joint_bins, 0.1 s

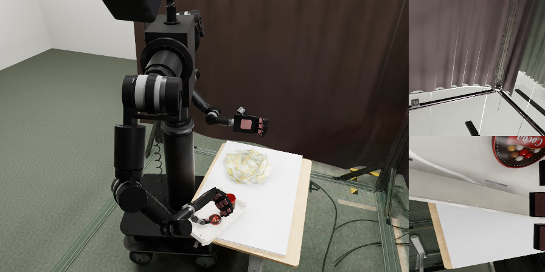R joints 88 -64 -117 -47 -30 -64 -15, 265 -343 28, 7 49 -87, 95 22 20, 60, tips -28 91 161, -17 157 183, -29 175 155, -26 195 127. L joints 78 84 119 39 -18 46 67, 449 165 307, 42 -13 90, -57 73 37, 88, tips -28 -96 159, 0 -189 194, -4 -211 167, -4 -230 138. Torso joints 11. Base. Camera 288 -1393 1244, -6 82 -56, 100 7 0

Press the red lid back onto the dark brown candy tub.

125 130 129 119 128 133 131 130 128 128 128 128 128 128 128 128 128 128 128 128 128 128 128 128 128 128 128 184 128 128 128 128 128 128 128 128 128 128 128 128 128 128 128 128
